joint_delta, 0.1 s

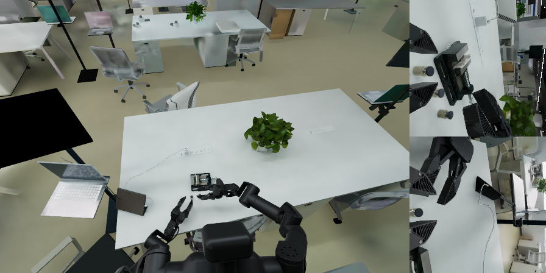R joints -48 -34 72 -81 -40 3 36, 473 78 121, 9 91 -40, 99 -10 0, 39. L joints 7 40 -35 -95 28 -15 7, 450 150 59, 88 -43 -21, -44 -90 0, 45. Camera -50 78 1301, 65 -3 -76, -3 -100 2

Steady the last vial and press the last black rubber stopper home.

R497501498498498498499501 L517524507459508513513505
